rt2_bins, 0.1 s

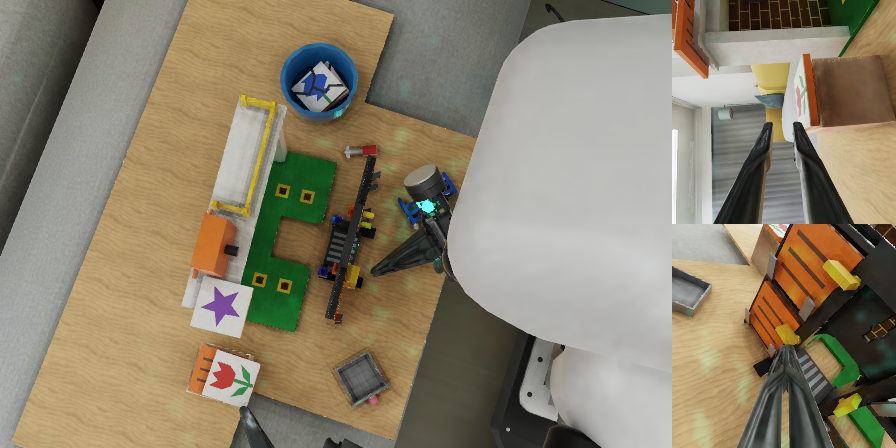R 188 8 85, 68 69 -26, 71 -51 48, 0. L 269 214 103, 73 -67 -10, -6 8 -100, 16. Camera 202 130 955, 6 -17 -98, -94 -34 0

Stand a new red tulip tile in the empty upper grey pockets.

0 128 128 128 128 128 128 255 128 128 126 125 126 129 150
